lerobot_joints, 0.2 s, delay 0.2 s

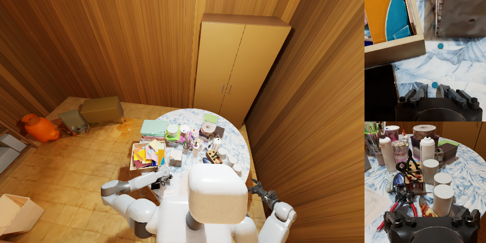R joints 83 -73 -86 117 4 -29 -79, 298 -452 208, 75 31 -59, 39 -92 2, 89. L joints 19 -37 48 -109 -114 29 -63, 385 181 12, 28 -2 -96, -7 -100 0, 27. Camera -83 59 1308, 67 0 -74, 2 -100 2
{"right_j1.pos": 83.2, "right_j2.pos": -72.9, "right_j3.pos": -85.6, "right_j4.pos": 116.6, "right_j5.pos": 4.0, "right_j6.pos": -29.2, "right_j7.pos": -79.1, "right_grip.pos": 100, "left_j1.pos": 19.4, "left_j2.pos": -37.0, "left_j3.pos": 48.1, "left_j4.pos": -108.8, "left_j5.pos": -114.1, "left_j6.pos": 29.3, "left_j7.pos": -63.0, "left_grip.pos": 31}

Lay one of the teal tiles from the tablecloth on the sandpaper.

{"right_j1.pos": 83.2, "right_j2.pos": -72.9, "right_j3.pos": -85.6, "right_j4.pos": 116.6, "right_j5.pos": 4.0, "right_j6.pos": -29.2, "right_j7.pos": -79.1, "right_grip.pos": 100, "left_j1.pos": 16.4, "left_j2.pos": -37.1, "left_j3.pos": 51.6, "left_j4.pos": -108.5, "left_j5.pos": -115.1, "left_j6.pos": 27.8, "left_j7.pos": -62.3, "left_grip.pos": 29}
